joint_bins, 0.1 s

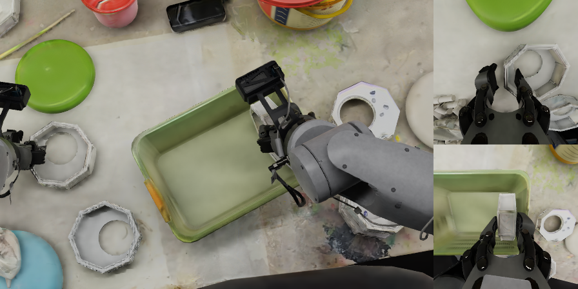R joints -30 -49 13 -105 -30 39 55, 448 -95 114, 47 19 -86, 41 -91 2, 38. L joints 30 -34 -5 -81 9 13 -38, 462 343 27, 34 -7 -94, -21 -98 0, 34. Camera 188 24 1027, 25 -2 -97, -8 -100 0

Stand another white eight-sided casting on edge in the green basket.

128 128 128 128 128 129 128 113 128 128 128 128 128 128 128 0
